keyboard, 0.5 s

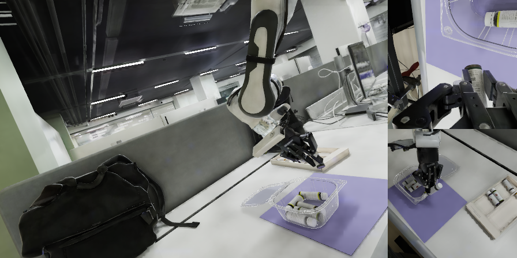R 312 275 608, 48 86 -18, -49 44 75, 22. Camera 388, -2 6 100, 93 37 0

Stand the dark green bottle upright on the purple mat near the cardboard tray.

> d22 f9 w31 i14 e34 l14 x22
